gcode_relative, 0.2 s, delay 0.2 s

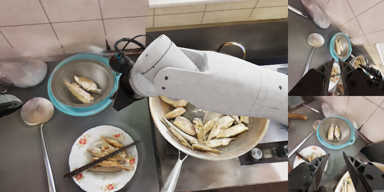R 428 80 194, 29 41 -87, 82 -58 0, 44. L 375 318 234, 51 -37 -78, 46 -64 61, 18. Camera 113 21 801, 44 -1 -90, -2 -100 0

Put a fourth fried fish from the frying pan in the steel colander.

T1 G91 G1 X-9.2 Y-26.2 Z10.3 A0.0 B0.0 C0.0 S45.4
T2 G91 G1 X0.0 Y0.0 Z0.0 A0.0 B0.0 C0.0 S17.1
